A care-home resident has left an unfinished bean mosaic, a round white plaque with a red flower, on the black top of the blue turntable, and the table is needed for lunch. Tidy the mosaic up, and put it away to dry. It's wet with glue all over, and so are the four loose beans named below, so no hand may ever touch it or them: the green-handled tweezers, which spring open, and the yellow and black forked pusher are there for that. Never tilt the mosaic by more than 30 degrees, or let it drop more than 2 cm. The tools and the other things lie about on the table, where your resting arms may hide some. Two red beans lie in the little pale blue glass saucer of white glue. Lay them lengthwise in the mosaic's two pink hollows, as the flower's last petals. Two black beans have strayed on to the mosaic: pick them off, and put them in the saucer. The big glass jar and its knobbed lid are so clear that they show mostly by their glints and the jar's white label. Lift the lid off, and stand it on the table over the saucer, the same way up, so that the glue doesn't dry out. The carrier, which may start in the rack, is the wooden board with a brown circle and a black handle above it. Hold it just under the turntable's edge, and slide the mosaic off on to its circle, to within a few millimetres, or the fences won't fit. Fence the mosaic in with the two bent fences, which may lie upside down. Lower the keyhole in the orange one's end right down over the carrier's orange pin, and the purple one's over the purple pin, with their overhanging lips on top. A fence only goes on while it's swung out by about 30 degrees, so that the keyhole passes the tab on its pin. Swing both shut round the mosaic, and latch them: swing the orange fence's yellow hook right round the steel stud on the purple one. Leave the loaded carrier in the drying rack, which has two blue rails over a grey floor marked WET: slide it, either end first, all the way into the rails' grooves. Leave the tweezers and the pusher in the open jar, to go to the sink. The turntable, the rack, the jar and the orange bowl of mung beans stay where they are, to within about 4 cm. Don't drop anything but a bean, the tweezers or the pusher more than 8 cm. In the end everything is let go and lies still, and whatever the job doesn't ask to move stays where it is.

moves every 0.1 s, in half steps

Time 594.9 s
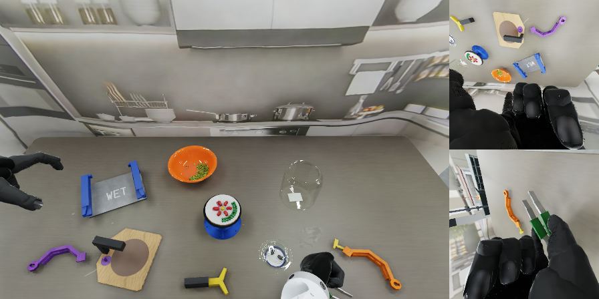C545 R559663294535592480453499412025e560619194 L410600313562578495475526593094e371578208

R501420531516500529500
R508392543523500532500
R508394543523500530500
R508396541523502530500
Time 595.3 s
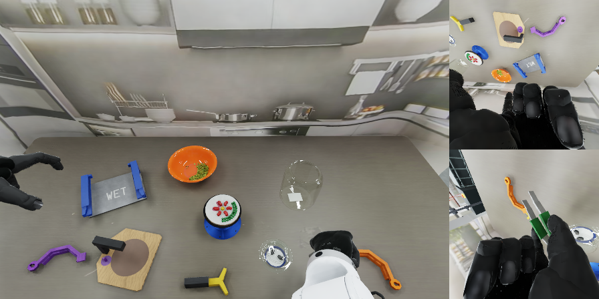C545 R559645301513599493453499411025e561619195 L410600313562578495475526593094e371578208

R508394543523502532500
R508400549523502532500
R509408554523502532500
R509426562523502532500
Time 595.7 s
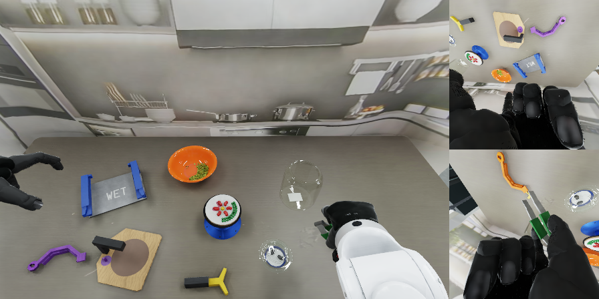C545 R559627310488599507454500411025e559621202 L410600313562578495475526593094e371578208

R512438569523502532500
R510460575521502530500
R512472575520504528500
R507486555513502522500
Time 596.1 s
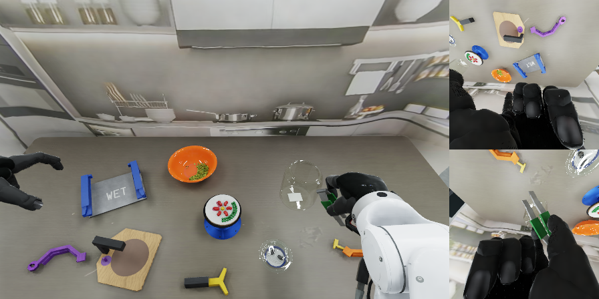C545 R560620324468593520453503412025e557623212 L410600313562578495475526593094e371578208

R507492557513502522500
R506498567515500524500
R507500562511500521500e501500539
R507500564511500521500e501498539
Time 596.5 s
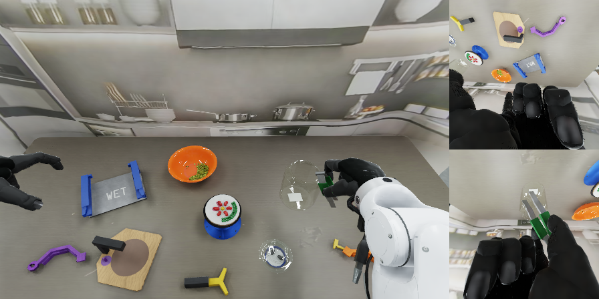C545 R561619335454584528453503412025e555624219 L410600313562578495475526593094e371578208

R505502571515502524500
R505504563513502522500
R503508563513500524500
R504508567513500524500
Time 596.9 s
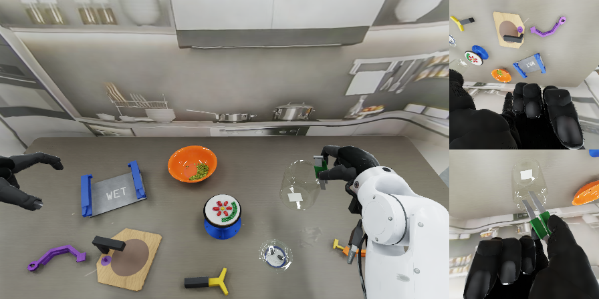C545 R562620348441573536452504413025e554623227 L410600313562578495475526593094e371578208

R506512561511500521500
R501504537507500512500
R501506529505500512500
R498504533507500512500
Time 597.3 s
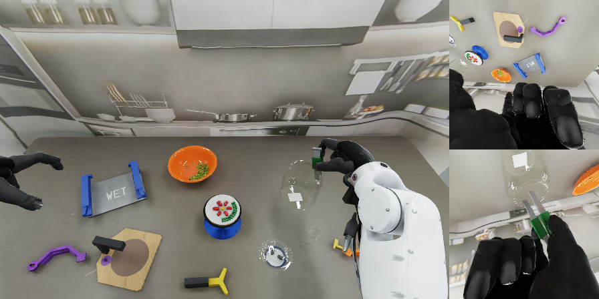C545 R563622356435564540451504413025e553622232 L410600313562578495475526593094e371578208

R500510533505500512500
R500506527506500510500
R501504521504500507500
R498502518504500507500
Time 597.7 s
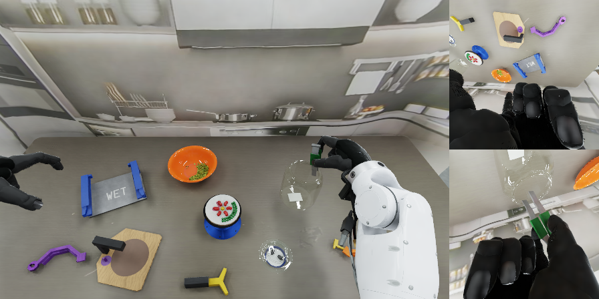C545 R563623361431559542451504413025e553622236 L410600313562578495475526593094e371578208

R498500518504500507500
R498502518502500507500
R498502518503500505500
R497500514503500505500
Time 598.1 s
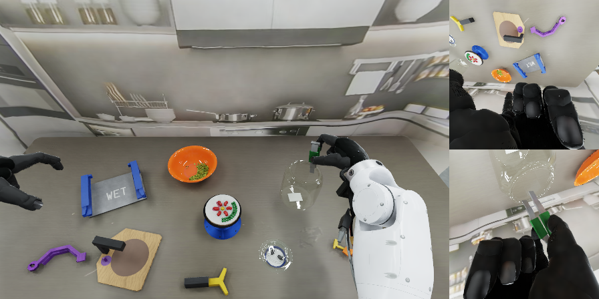C545 R563624364429556543451504413025e553621238 L410600313562578495475526593094e371578208

R498498508
R499498504e508500500
R497496503
hold
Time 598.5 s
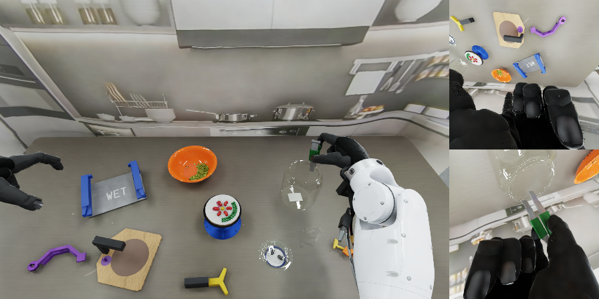C545 R563624364429555543450504413025e553621238 L410600313562578495475526593094e371578208

R496502501
R496502501
hold
hold
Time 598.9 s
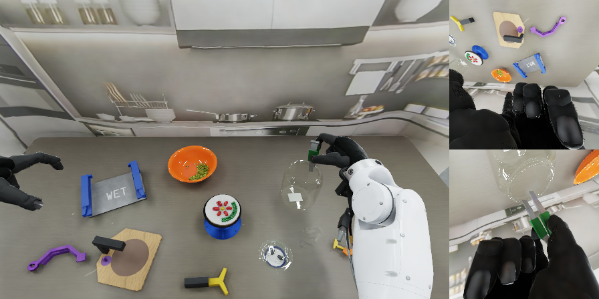C545 R563624364429555543451504413025e553621238 L410600313562578495475526593094e371578208

hold
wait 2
R502520500
R502538500
R500540498
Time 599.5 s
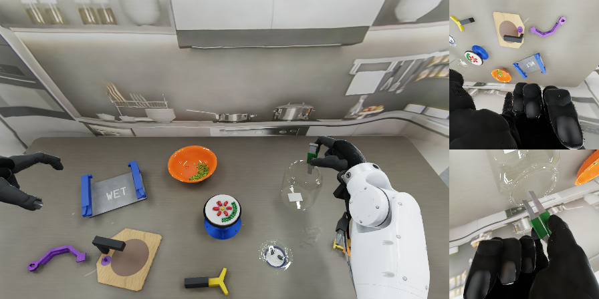C545 R563628365429555544451504413025e553621238 L410600313562578495475526593094e371578208

R499532498
R500526500
R500526500
R500522498
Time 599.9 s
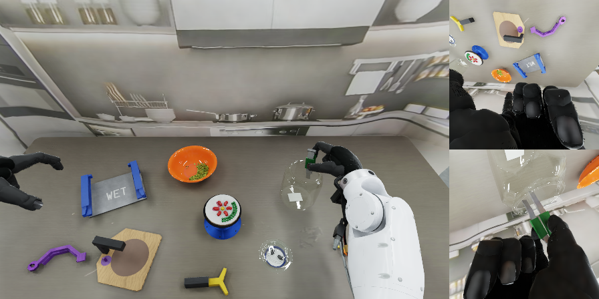C545 R563633365428555544451504413025e553621237 L410600313562578495475526593094e371578208

R500518498
R500518498
R503514495500500500520
R506512491500500500520
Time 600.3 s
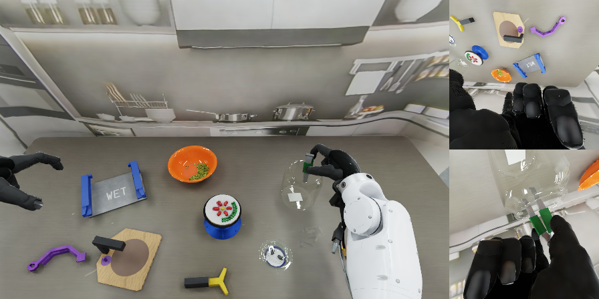C545 R563636364428555543451504413036e553621236 L410600313562578495475526593094e371578208

R508508494500500500510
R507504496
R504500499
R504500499
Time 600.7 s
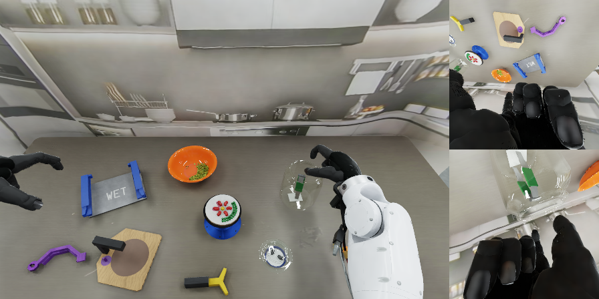C545 R563636364428555543451504413041e554621236 L410600313562578495475526593094e371578208

R504500499
R504500499
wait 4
R500476500 L514526503504508507500
R500450500 L527554507509516515500
